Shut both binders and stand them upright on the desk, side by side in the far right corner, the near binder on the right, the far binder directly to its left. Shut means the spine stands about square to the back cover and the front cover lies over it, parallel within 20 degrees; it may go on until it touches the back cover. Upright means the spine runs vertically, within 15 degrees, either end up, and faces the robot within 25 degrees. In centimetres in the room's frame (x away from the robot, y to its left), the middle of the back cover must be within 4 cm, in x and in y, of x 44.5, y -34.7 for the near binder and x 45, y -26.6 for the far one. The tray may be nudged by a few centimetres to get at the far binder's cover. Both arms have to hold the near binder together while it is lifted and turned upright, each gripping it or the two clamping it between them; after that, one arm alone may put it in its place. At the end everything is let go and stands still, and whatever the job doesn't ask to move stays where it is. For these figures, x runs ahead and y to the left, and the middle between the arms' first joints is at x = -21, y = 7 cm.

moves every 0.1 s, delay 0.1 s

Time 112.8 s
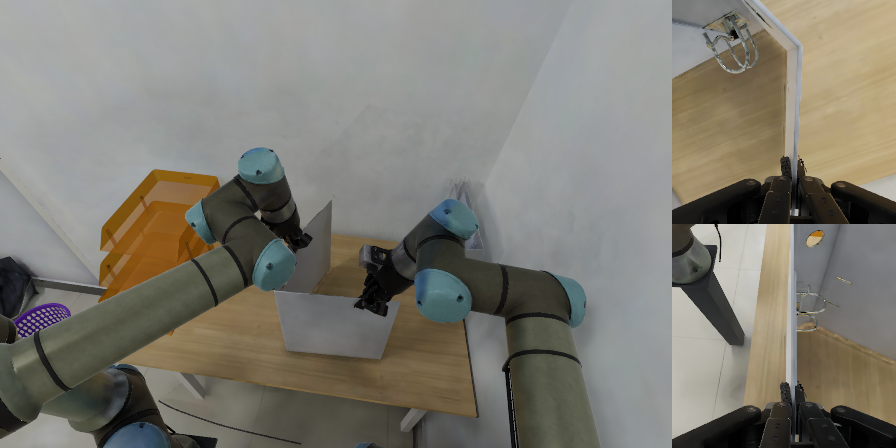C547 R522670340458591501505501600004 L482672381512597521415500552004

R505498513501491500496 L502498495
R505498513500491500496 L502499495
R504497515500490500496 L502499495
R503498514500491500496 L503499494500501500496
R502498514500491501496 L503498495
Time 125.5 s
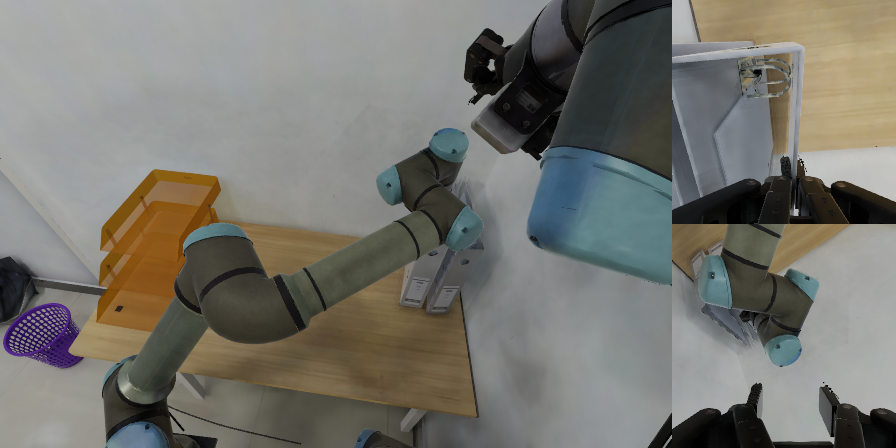C547 R555554345513567573423461550050 L572672408510596526403503525004

L499501500
L499501500
L499501500
L500501500
hold
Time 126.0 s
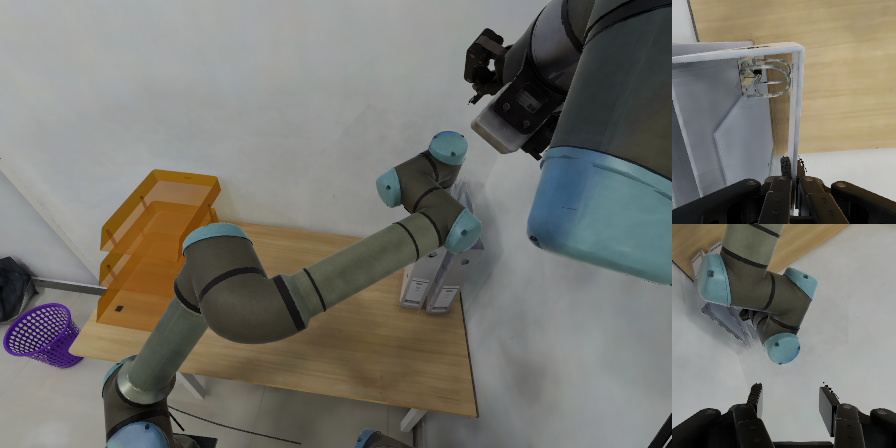C547 R555554345513567573423461550050 L572673408510596526403503525004

L500501500
L500500500
L499501500
L499501500
L499501500
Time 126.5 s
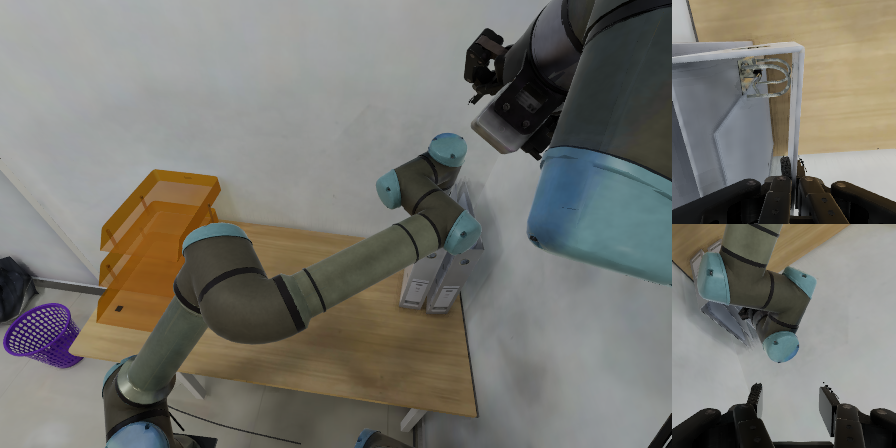C547 R555554345513567573423461550050 L572675408510596526403503525004

L500501500
hold
L500501500
L499500500
L499501500
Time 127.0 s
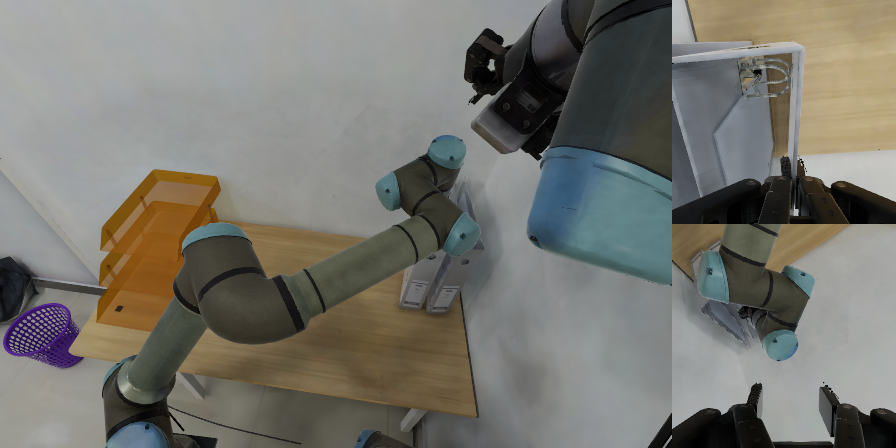C547 R555554345513567573423461550050 L572675408510596526403503525004

L499502499
L500503500
L500503500
L500500500
hold
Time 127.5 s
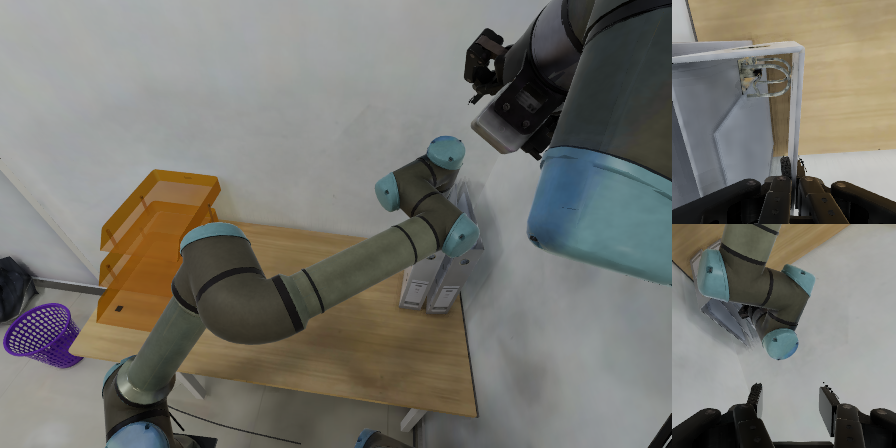C547 R555554345513567573423461550050 L572675408510596527403503525004

hold
hold
hold
L500500500500500500514
L500500500500500500514
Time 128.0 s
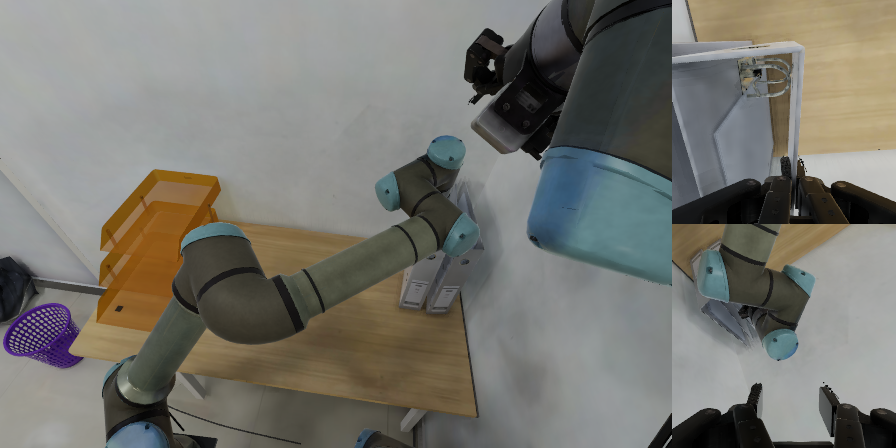C547 R555554345513567573423461550050 L572675408510596527403503525004

L500501500500500500514
hold
hold
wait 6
L499485494
L498471489
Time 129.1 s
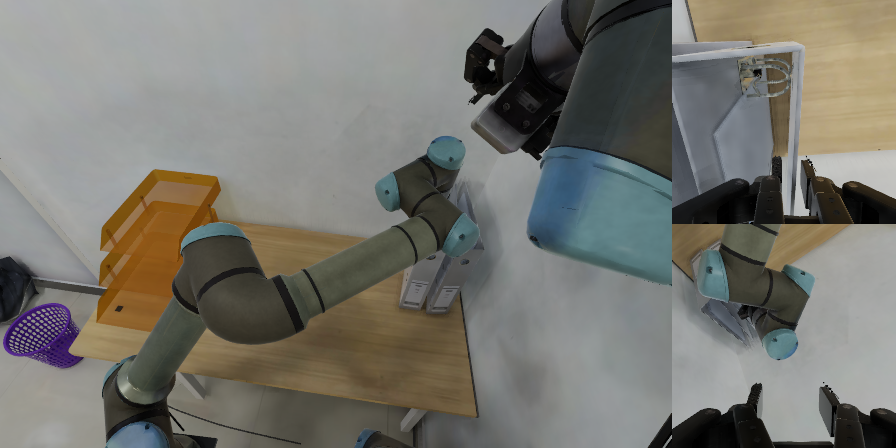C547 R555554345513567573423461550050 L572675408510596526403503525018

L488455482500500500508
L478451480501500499508
L462452479501500499518
L454458480500500500511
L460471486500500500514
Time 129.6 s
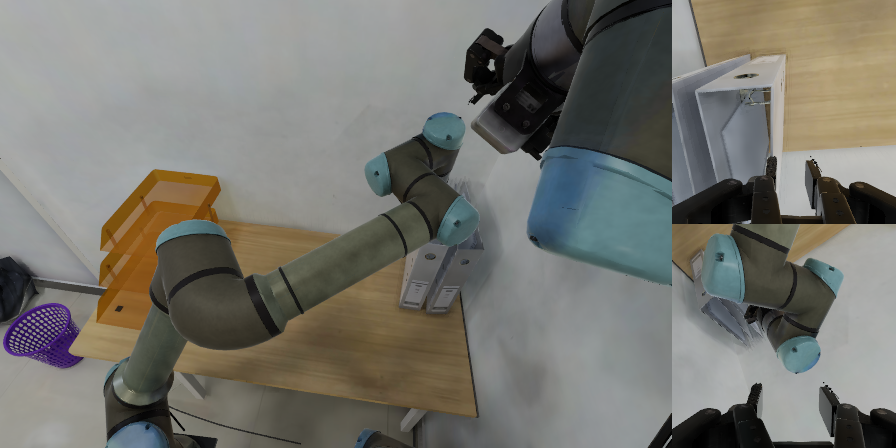C547 R555554345513567573423461550050 L560655400510596527403503525036

L473481491
L489492497
L495495499
hold
hold
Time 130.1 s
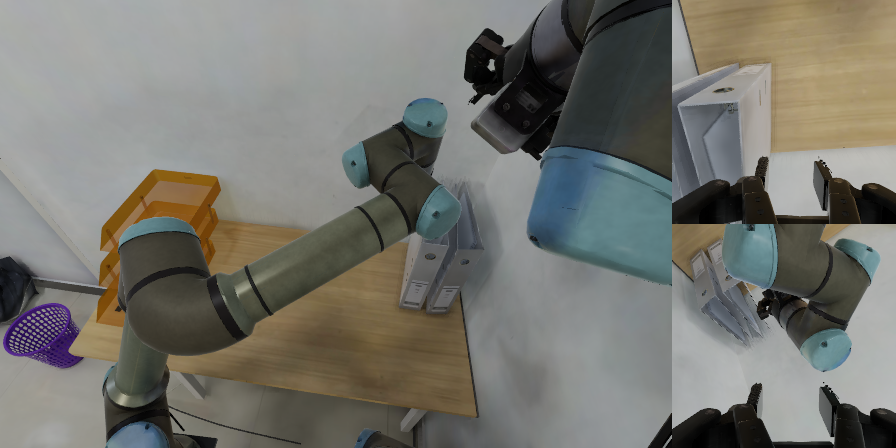C547 R555554345513567573423461550050 L553651397510596527403503525040

hold
hold
hold
hold
hold
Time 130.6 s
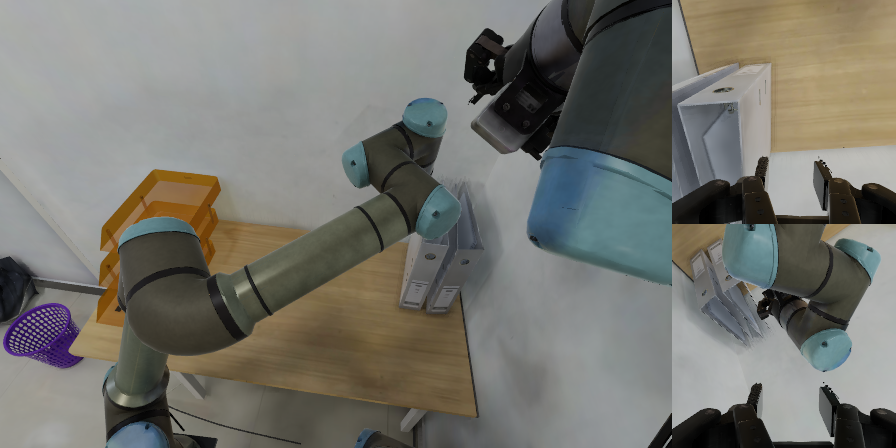C547 R555554345513567573423461550050 L553651397510596527403503525040

hold
hold
hold
hold
hold
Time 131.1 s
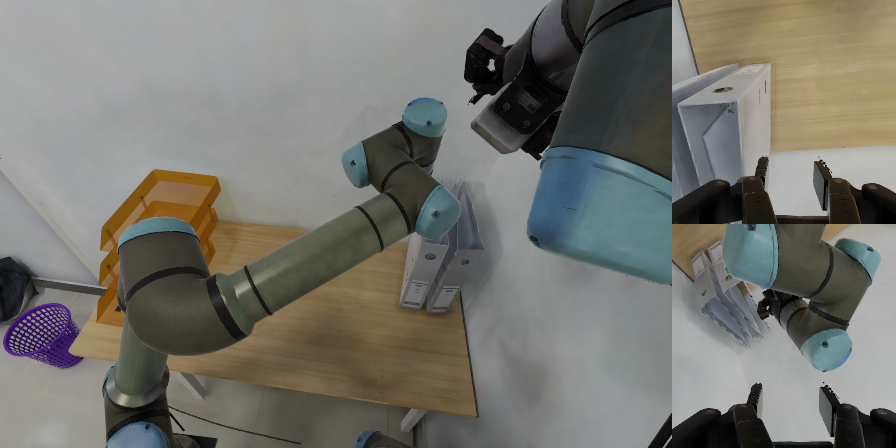C547 R555554345513567573423461550050 L553651397510596527403503525040

done
